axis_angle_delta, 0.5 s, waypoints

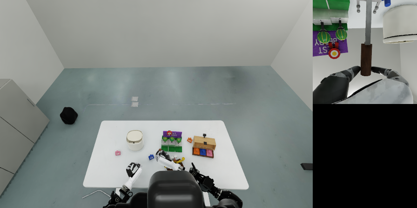R 405 14 135, 93 25 -28, -23 97 9, 20, tips -25 138 199, -32 175 214, -39 127 163, -60 130 156, -81 134 150. L 342 208 98, 91 35 -23, 34 -94 -11, 0, tips 29 123 188, 30 160 196, 37 127 148, 58 132 141, 79 136 135. Camera -72 22 1126, 69 1 -73, -2 -100 -3

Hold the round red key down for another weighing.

right position: -5.7 1.7 -0.1; rotation: 0.19 -0.02 0.98 9.0; gripper: 0.0; thumb: 0.0 0.0 0.0
left position: 0.0 0.0 0.0; thumb: 0.0 0.0 0.0; index: 0.0 0.0 0.0
